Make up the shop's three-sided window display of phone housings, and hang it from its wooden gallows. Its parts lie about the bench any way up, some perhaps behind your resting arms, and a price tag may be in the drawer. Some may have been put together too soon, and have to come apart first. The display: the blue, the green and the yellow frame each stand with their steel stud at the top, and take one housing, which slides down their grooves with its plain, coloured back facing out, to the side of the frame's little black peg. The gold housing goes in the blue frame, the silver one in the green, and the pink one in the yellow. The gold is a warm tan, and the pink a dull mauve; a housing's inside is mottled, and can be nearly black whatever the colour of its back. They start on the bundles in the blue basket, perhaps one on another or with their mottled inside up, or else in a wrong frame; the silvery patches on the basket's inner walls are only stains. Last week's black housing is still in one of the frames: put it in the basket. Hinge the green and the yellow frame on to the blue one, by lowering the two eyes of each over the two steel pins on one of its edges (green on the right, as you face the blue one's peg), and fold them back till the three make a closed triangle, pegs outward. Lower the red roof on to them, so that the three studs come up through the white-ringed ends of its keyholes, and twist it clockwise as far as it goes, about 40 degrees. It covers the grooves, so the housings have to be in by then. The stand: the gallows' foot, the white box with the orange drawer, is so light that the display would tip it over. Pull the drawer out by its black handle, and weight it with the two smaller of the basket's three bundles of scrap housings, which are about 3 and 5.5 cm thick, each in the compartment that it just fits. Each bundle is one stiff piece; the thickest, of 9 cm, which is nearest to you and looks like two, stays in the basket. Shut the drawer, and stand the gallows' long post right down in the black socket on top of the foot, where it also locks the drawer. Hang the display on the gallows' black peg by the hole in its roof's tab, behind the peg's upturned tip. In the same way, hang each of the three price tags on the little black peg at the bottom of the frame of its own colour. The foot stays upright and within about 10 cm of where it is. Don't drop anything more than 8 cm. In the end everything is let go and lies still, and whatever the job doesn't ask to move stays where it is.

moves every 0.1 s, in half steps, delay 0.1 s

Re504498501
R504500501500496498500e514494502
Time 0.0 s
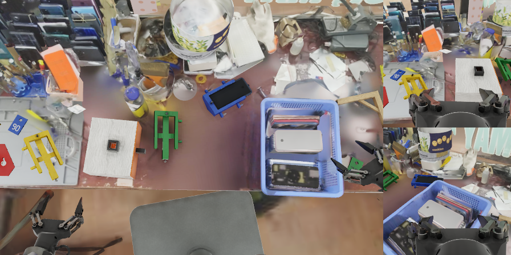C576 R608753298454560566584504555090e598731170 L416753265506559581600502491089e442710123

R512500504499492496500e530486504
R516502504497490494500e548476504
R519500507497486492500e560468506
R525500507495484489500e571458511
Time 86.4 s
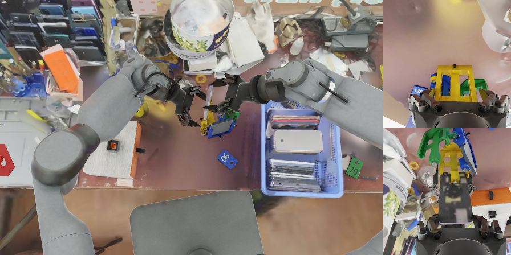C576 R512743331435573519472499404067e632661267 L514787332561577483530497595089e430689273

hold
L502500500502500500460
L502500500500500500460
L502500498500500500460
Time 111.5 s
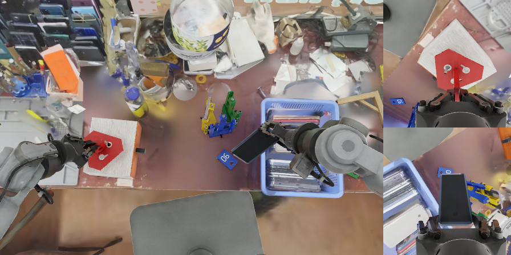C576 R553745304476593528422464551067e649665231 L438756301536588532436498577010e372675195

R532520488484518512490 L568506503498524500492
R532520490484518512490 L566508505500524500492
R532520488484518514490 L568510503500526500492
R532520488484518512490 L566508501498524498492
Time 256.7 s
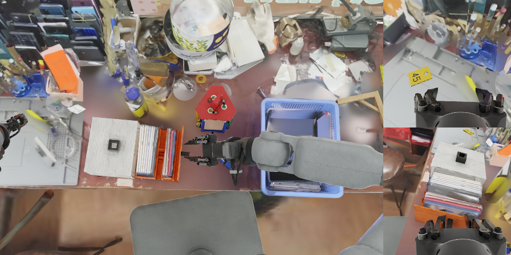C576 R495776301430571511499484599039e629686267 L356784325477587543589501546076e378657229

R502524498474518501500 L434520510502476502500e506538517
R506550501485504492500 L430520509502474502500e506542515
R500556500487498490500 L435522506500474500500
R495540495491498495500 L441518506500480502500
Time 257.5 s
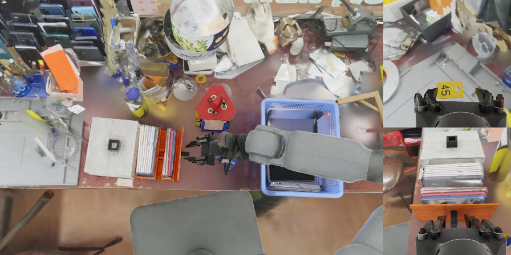C576 R495787302433574505510503599039e624691269 L333792326464587534571501571076e382668237

R498510498 L483506504500492502500e504522502
R500510498 L486504502500494502500e500520498
R500508498 L494506501
R500508498 L494502497
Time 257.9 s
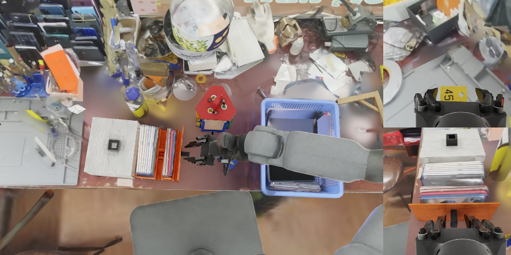C576 R495788302433574505510503599039e624692270 L330793327462587532567502574076e383671238

R498510498
R498514498 L504502502
R498514498 L504502502
R498512498
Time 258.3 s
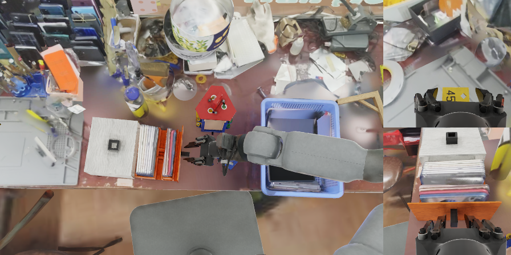C576 R494790302433574505510503599039e623692270 L329793326462587532567502575076e383672238

R498508498 L504502501
R501504496 L504502501
hold
hold
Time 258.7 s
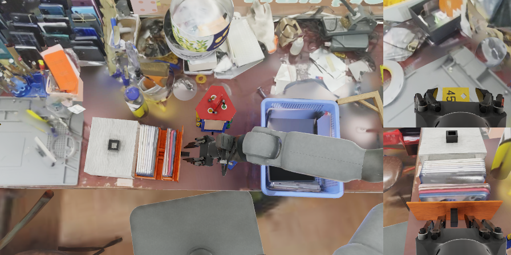C576 R494791302433574505511503599039e622693271 L329793326462587532567502575076e383673238

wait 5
R488502500 L500530498
R474502501 L501560494
R476500499 L499548492
R461498503 L493528495
R441496506 L491522505
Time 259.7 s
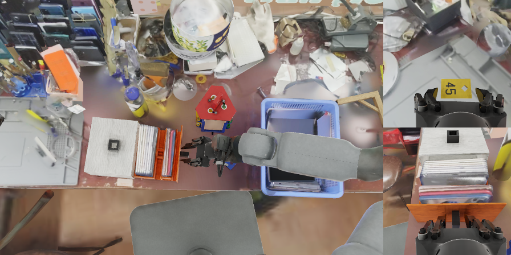C576 R491792301434575505511503599039e620695272 L330802325463587532567502574076e385678240

R421492506 L496520499e504526499
R417492505 L494506499e499516492
R417494505 L496500498500498498460
R419494504 L495500495500498500460
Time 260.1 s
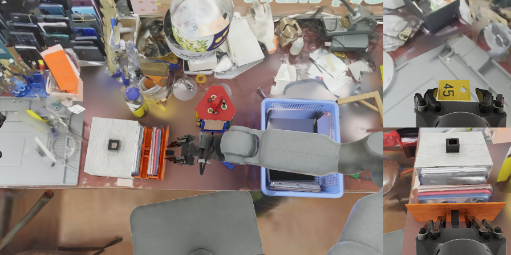C576 R478792303434575505511503599039e611699277 L330804327462587533567501574071e386681240

R447494501e460500527 L495502493498500500460
R453494502e462494525 L499502494498500500460
R457498508 L497502494500500500460
R453494506 L499502496500500500460
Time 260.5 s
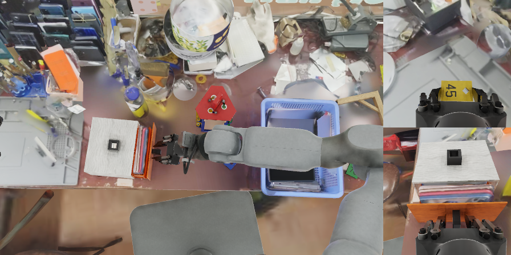C576 R468792303434575505511503599039e602701282 L330804327462587532567501574061e386681240

R467494502 L499502496
R473494505 L499502496
R475496507e475486519 L499502496
R473494507e475482521 L499502496
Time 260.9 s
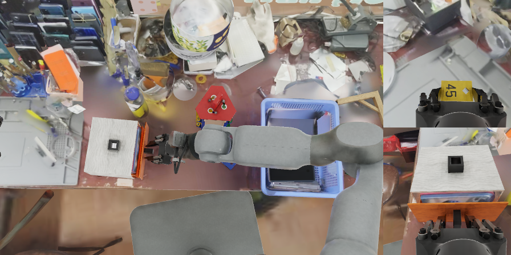C576 R462792304434575504511504599039e597702284 L330804327462587533567501574061e386681240

R477494505 L499502496
R483494504 L499502496
R486496502 L499502496
R485496504 L499502496
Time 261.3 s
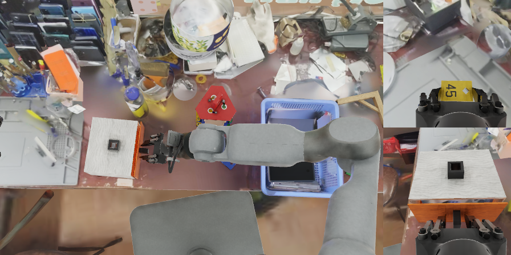C576 R459792304433574505510503599039e593700287 L330804327462587533567501574061e386681240

R485496504e484484514 L499502496
R485496504e482480516
R487496504
R491496505
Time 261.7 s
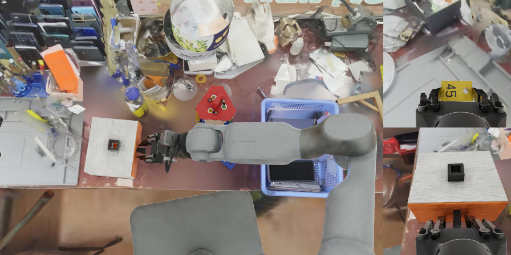C576 R457792304434575505511503599039e591699288 L330804327463587533567501574061e386681240

R494494503
R494494501
R494494501
R494494503
R496494503
R494494501
R494494501
R494494501
R496494503
R496494503
R494496501
R494496501
R496494501
R496494501
R496496501
R520482501 L500474498
R543470497 L500444498
R556466501 L503422508
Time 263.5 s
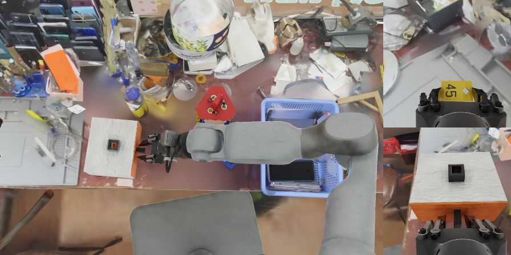C576 R458790304433574505510503599039e593697288 L329802324462587531567502574061e385679238

R556468503 L510418515
R548474502 L515430512
R560462506500508500493e554456487 L525420509502516500490e472462448
R576448506500516500493e570448477 L533408506502532500490e469456431
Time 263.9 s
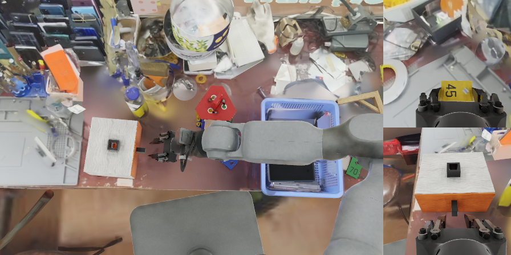C576 R468784304433574505512503599038e603692286 L331788324463587531568503573061e380670232

R581456513500516498495 L547420510506530497490
R579472512498514498500 L559440512504526499490
R577480512498514498500 L566456505502526498490
R549488508500510498500 L539468507504516499490
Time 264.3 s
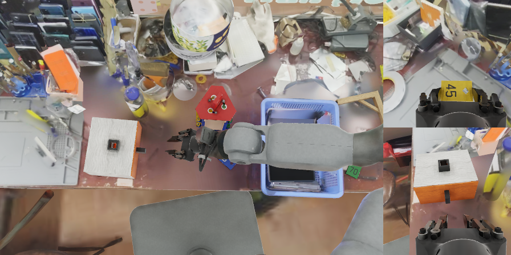C576 R483776305434575512522504598033e616684280 L339775323470587539582502557061e375663220

R549492508500510500500 L540476505502514500490
R562490506498510500500e542468469 L554478501502522500490
R580492508498514498500e550462460 L568474501502526498490
R551492509500508498500 L540480501502514498490
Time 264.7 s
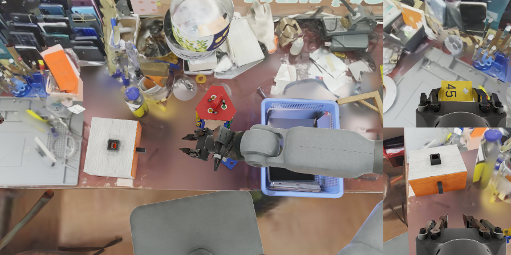C576 R494774307436575516529504596033e624680274 L349771322476587542589502545061e373661214

R550494506500508498500 L544482506504514501490
R561494508500510500500 L554482501504520501490
R577494510498514500500 L571484499502526498490
R552498507498510498500 L542486503502516500490
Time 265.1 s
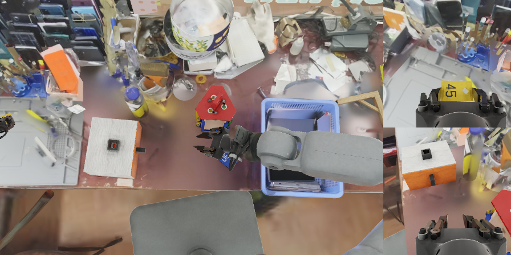C576 R506773308437575520535504594033e631676267 L359769321483587545594502533061e372660210

R550496506500508498500 L542486503502514500490
R562494506498510500500 L554484501502520500490
R579496510498514500500 L571484499502524498490
R551496509500510498500 L544486504504516499490
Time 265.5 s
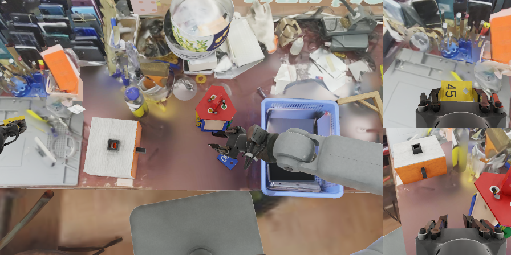C576 R517772310439576524541505591033e637673259 L369768319489588547598502520061e372659207

R550498504500510498500 L542488501502516500490e500484498
R560496506500510500500 L553488499502520500490e500484498
R578498508498514500500 L568486501504524501490
R552498507498510498500 L544488506504516501490
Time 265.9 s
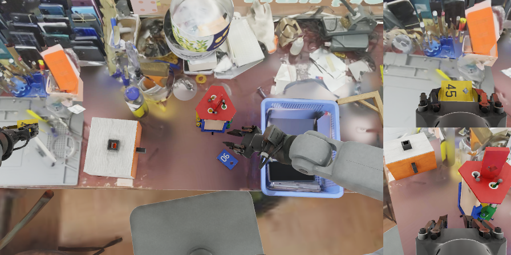C576 R528772311442576528548505588033e643670250 L380767317496588548600502506061e372658206

R550498506498508498500 L544490504502516498490
R560496508500510500500 L554490501502520500490
R579498512500514500500 L569490499502524500490
R554502505498510498500 L544490502502516498490
